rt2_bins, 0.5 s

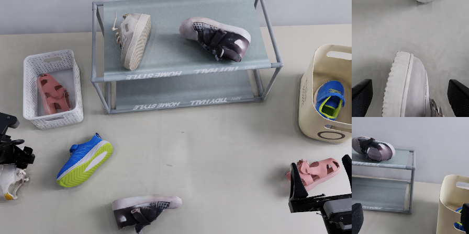R 187 -280 243, 99 11 -8, 12 -99 7, 100. L 281 443 45, 23 1 -97, -25 -97 -7, 82. Camera 9 8 855, 43 0 -90, 0 -100 0

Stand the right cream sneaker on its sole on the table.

0 128 128 128 128 128 128 0 128 128 128 128 128 128 43
